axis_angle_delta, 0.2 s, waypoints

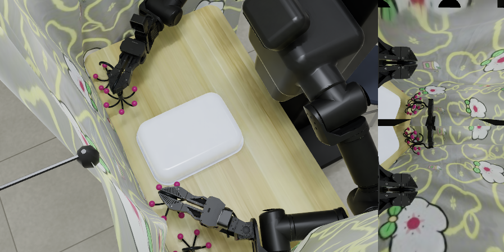R 481 -185 220, 74 67 0, 67 -74 0, 9. L 484 193 221, 66 -75 0, -75 -66 0, 8. Camera 514 413 1316, -16 -32 -93, -90 45 0

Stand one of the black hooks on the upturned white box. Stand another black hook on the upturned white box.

right position: 0.0 0.2 0.1; rotation: -0.13 -0.57 0.81 0.1; gripper: 0.0
left position: 0.1 0.1 0.1; rotation: 0.21 -0.17 -0.96 0.2; gripper: 0.0
